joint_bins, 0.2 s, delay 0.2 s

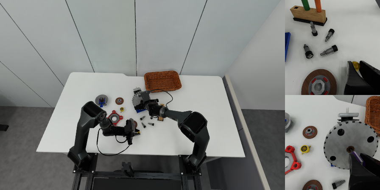R joints 44 108 -62 -67 21 79, 372 -27 128, 61 26 -75, 38 -92 0, 14. L joints -36 125 -27 44 -57 1, 189 7 27, 13 -80 -58, -99 -16 0, 17. Camera -117 -13 1014, 52 -1 -85, 2 -100 2

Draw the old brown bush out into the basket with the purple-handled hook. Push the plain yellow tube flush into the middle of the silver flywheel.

127 131 125 125 128 130 0 128 128 128 128 128 128 0
